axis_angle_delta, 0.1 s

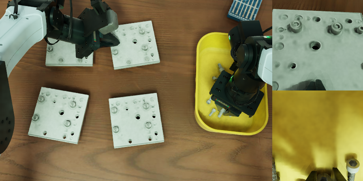R 320 -222 18, -17 8 -98, -55 -84 2, 12. L 478 48 48, 6 -80 -60, -99 -13 7, 0. Camera 142 4 712, 30 -2 -95, 0 -100 2

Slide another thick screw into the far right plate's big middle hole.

right position: 1.4 0.1 4.6; rotation: 0.00 -1.00 0.06 8.5; gripper: 0.5
left position: -0.3 0.5 -1.5; rotation: 0.87 0.45 0.19 2.7
